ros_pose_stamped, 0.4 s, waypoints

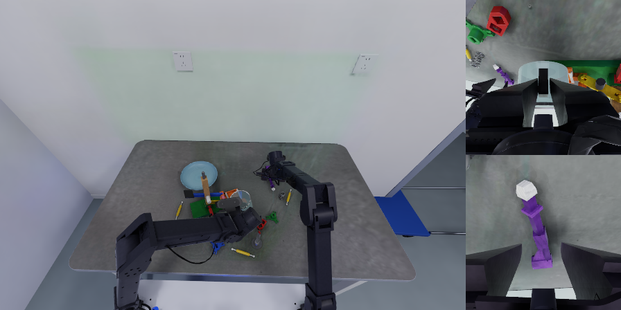R 556 -228 48, 50 0 -86, 5 100 3, 44. L 310 -67 101, 70 -13 -71, -3 98 -20, 12. Camera -75 -39 849, 70 1 -71, 2 -100 0
right_pose: {position: {x: 0.5565, y: -0.2283, z: 0.0475}, orientation: {x: 0.030, y: 0.965, z: 0.009, w: 0.260}}
right_gripper: {position: 0.0439}
left_pose: {position: {x: 0.3102, y: -0.0671, z: 0.1011}, orientation: {x: -0.051, y: 0.923, z: -0.090, w: 0.372}}
left_gripper: {position: 0.0119}

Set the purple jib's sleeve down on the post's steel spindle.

right_pose: {position: {x: 0.5571, y: -0.2306, z: 0.0434}, orientation: {x: 0.033, y: 0.966, z: 0.000, w: 0.256}}
right_gripper: {position: 0.0425}
left_pose: {position: {x: 0.3156, y: -0.0597, z: 0.0904}, orientation: {x: -0.029, y: 0.924, z: -0.016, w: 0.382}}
left_gripper: {position: 0.0000}
